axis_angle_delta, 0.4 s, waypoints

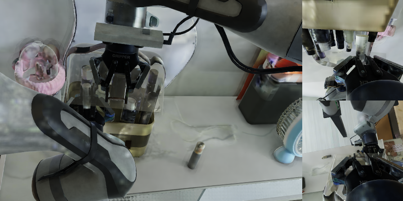R 519 -122 267, -38 4 -93, 15 99 -2, 41. L 588 -58 226, 99 -4 17, 5 100 -7, 22. Camera -3 -3 751, 70 -28 -66, -20 -96 19

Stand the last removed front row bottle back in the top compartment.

right position: 0.2 -0.2 0.1; rotation: 0.78 -0.24 0.58 1.0; gripper: 0.0
left position: 1.4 -1.0 -2.8; rotation: 0.68 -0.33 -0.65 1.3; gripper: 0.0
